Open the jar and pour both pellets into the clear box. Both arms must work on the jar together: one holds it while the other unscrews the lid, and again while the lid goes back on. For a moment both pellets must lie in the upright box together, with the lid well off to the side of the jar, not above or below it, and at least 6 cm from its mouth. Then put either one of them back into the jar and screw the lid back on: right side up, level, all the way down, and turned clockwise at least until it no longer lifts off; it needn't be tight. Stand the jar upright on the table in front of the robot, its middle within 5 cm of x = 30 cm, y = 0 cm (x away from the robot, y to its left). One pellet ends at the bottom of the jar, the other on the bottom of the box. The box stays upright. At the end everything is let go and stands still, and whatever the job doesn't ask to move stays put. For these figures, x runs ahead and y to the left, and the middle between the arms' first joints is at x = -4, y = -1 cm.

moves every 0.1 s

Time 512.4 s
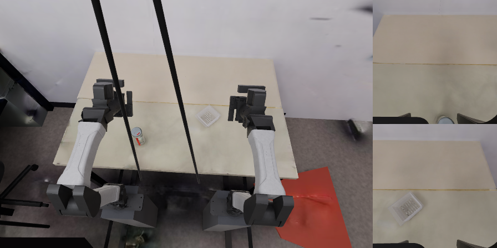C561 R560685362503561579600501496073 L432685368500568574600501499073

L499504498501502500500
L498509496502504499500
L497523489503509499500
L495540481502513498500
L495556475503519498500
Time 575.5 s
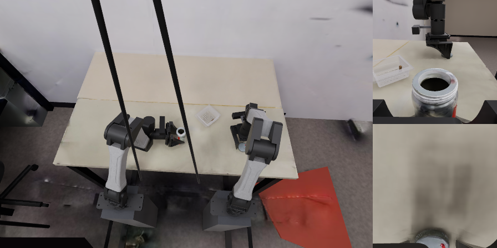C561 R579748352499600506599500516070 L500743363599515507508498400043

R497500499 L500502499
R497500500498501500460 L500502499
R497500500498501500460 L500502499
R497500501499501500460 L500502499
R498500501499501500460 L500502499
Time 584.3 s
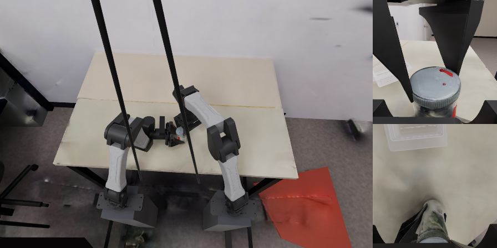C561 R496723360508600502557497418047 L501743363599515507508498400044

R501500499499505502490 L499502500499501500532
R501500499500505502490 L491499500500499500530
R503501496498503501490 L484489504503497499509
R504501494498502501490 L478482508505495499500
R505501495 L473479509506494498500
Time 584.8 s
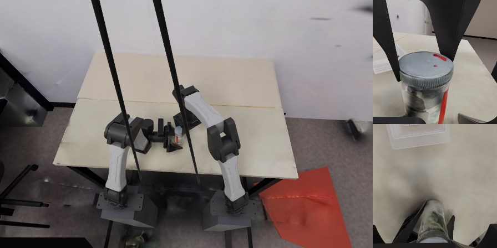C561 R494723361505600503555500417047 L497748360598518508510490401075

R506501496 L471473511508493499500
R508501496 L471469511508492500500
R508501496499501498523 L470462512510490502500
R508501496499501498523 L469459515512487503500
R508501496499501498522 L466457518513484505500
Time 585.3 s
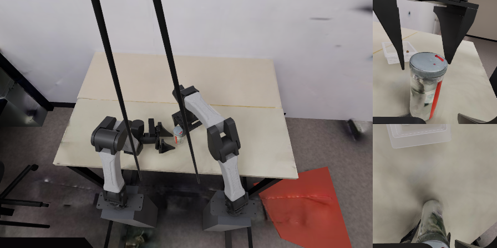C561 R493723361504600503555500416069 L486742357596522518522484404075

R508501496 L464458521513482507500
R508487496 L473466522513486506500
R507474496 L482474523515490504500
R511463497501500500500 L488483519512494503500
R512463502504499502500 L490485516511495503500
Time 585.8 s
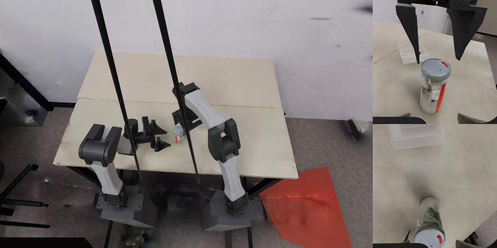C561 R494717360506600501555498416070 L480737359593526528532487406075

R514470499503498502500 L490484517511496502500
R518470500505496503500 L491483517511496502500
R519471500506495504500 L491483516511496502500
R519473497506495503500 L491483517511496502500
R518479493504495502500 L491482517511496502500
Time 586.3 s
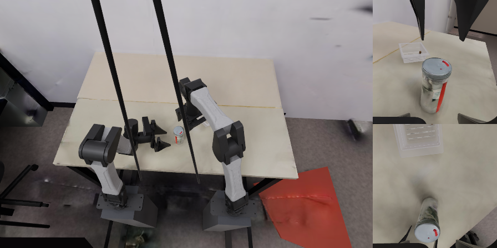C561 R499710361503600506557503418070 L480737359592526528532488406075

R517486492502495501500 L491482516511496501500
R516490493501496501500 L491482517511496501500
R516490494502496501500 L491482516511496501500
R515489493502496502500 L491482516511496501500
R514488493502496502500 L491482516511496501500
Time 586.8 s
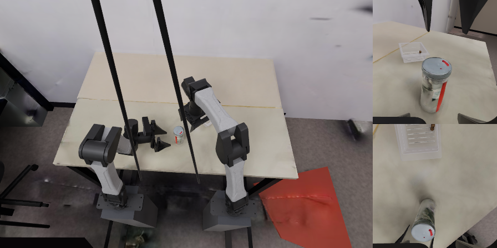C561 R502708360502600508559505420070 L480737359592526528532488406075

R511489493501497501500 L491482517511496501500
R509492493 L491482516511496501500
R507494493 L491482516511496501500
R507494493 L491482516511496501500
R507494493 L491482517511496501500
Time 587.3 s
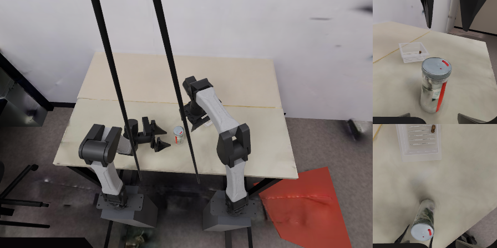C561 R503707360502600509560506420070 L480737359592526529533488406075

R507494493 L491482517511496501500
R506494495 L493484514509497501500
R504495497 L495485512509498501500
R502498497 L494485512509498501500
R501500497 L494486512509498501500
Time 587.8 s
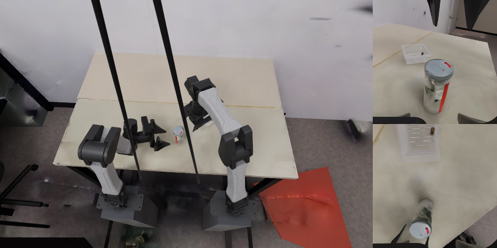C561 R505705359502599510561507421070 L479736360592525530534490406075

R501501497 L495486512508498501500
R501501497 L495486512508498501500
R501500497 L495486512508498501500
R501500498 L495486512508498501500
R501500498 L495486512508498501500
R501500498 L495486512508498501500
R501500498 L496488511507498501500
R501500498 L497492508505499501500
R501500498 L498496506503499501500
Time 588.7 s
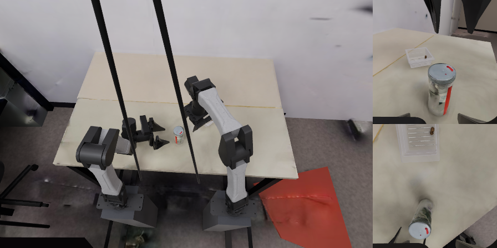C561 R505705359502599510561507421070 L478733362591524533535495406075

R501500498 L499496505
R501500498 L499496505
R501500498 L499496505
L500496505
L500496504
L500496504
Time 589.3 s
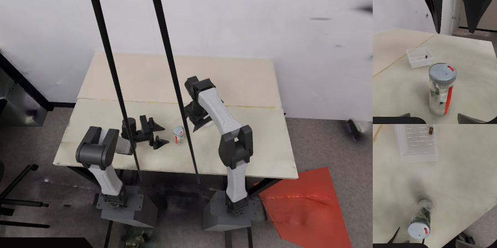C561 R505706359502600509561506421070 L478733362591525533535496407075

L500496504
L500497504
L500496504
L500497504
L500497504
L500497504
L500497504
L500497504
L500497503
L500498502
L500499502
L500499501
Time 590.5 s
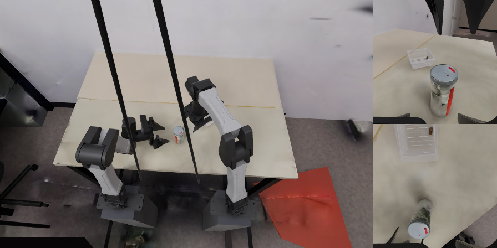C561 R505705359502600510561506421070 L478733363591524534535497407075

hold
hold
